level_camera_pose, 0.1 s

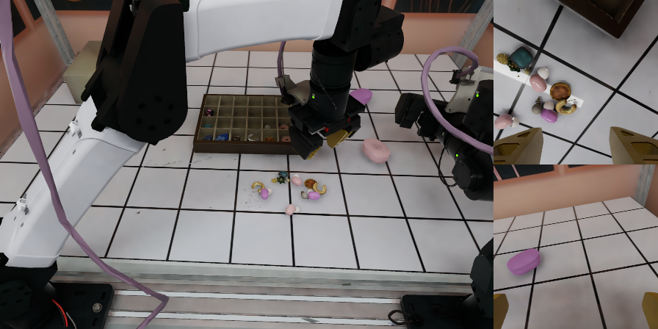R 358 367 501, 14 22 96, 98 11 -17, 93. L 126 381 405, 6 100 5, 87 -8 49, 40. Camera 468, 0 72 69, 100 1 0
R590592375514522596598511483093 L532595351506600505587492549040

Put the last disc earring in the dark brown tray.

L529599348501600501580499560041
